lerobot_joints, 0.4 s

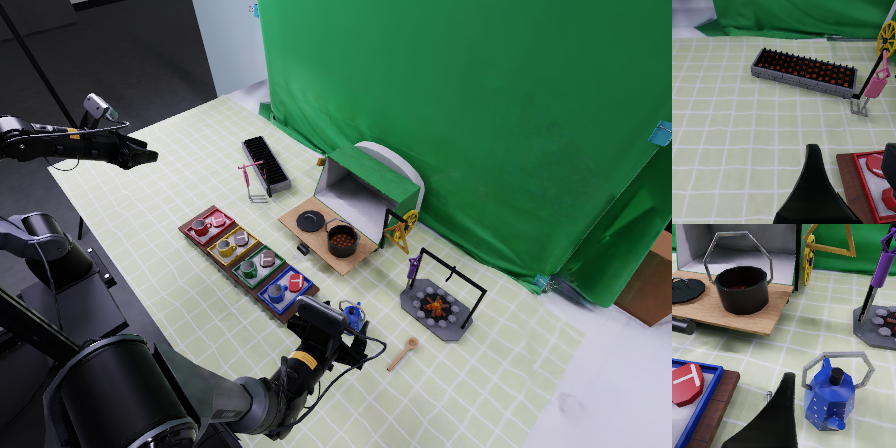R joints 1 94 -15 -19 -53 6, 343 -235 94, 88 27 -40, 30 -96 0, 75. L joints 1 43 -29 1 25 -1, 251 305 216, 83 3 -56, 3 -100 0, 44. Camera 125 -444 698, 45 48 -75, 74 -68 0
{"right_j1.pos": 1.4, "right_j2.pos": 94.3, "right_j3.pos": -14.9, "right_j4.pos": -19.4, "right_j5.pos": -52.8, "right_j6.pos": 6.2, "right_grip.pos": 75, "left_j1.pos": 1.3, "left_j2.pos": 42.5, "left_j3.pos": -28.8, "left_j4.pos": 1.4, "left_j5.pos": 25.0, "left_j6.pos": -1.3, "left_grip.pos": 44}

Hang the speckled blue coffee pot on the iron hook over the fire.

{"right_j1.pos": 1.8, "right_j2.pos": 100.2, "right_j3.pos": -13.7, "right_j4.pos": -17.4, "right_j5.pos": -59.4, "right_j6.pos": 3.4, "right_grip.pos": 76, "left_j1.pos": 2.5, "left_j2.pos": 43.1, "left_j3.pos": -28.9, "left_j4.pos": -1.4, "left_j5.pos": 25.2, "left_j6.pos": 2.2, "left_grip.pos": 44}
